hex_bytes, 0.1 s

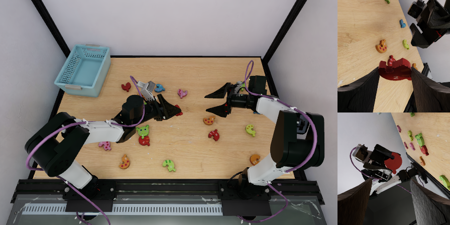R 169 677 440, -89 33 33, 17 88 -44, 62. L 27 690 414, 81 19 56, 46 -79 -40, 49. Camera 849, 0 86 50, 100 0 0

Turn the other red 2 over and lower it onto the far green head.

82382D7B681683F8214E380478D7CB8C57B1836988
